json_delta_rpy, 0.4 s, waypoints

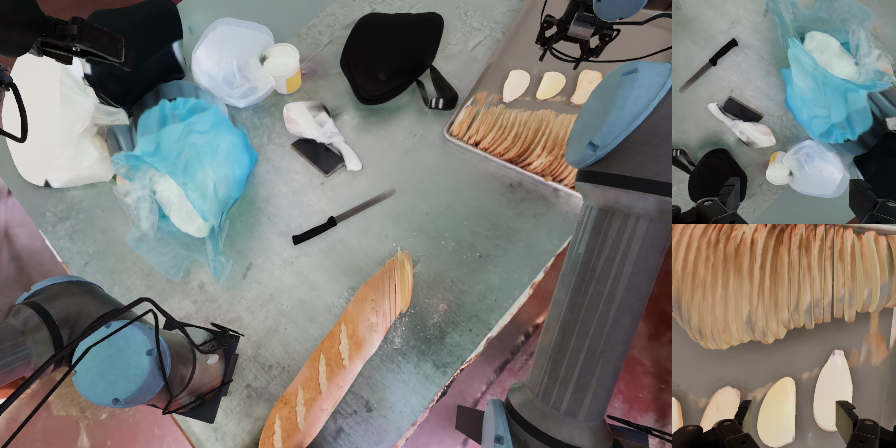R 843 -291 143, -1 0 -100, 24 97 -1, 72. L 369 424 539, 45 1 -89, -2 100 0, 88. Camera 60 -13 892, 35 19 -92, 22 -97 -11

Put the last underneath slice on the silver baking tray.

{"right": {"position": {"x": -14.8, "y": -12.8, "z": 12.8}, "rotation": {"roll": 0.0, "pitch": 0.1, "yaw": 0.1}}}
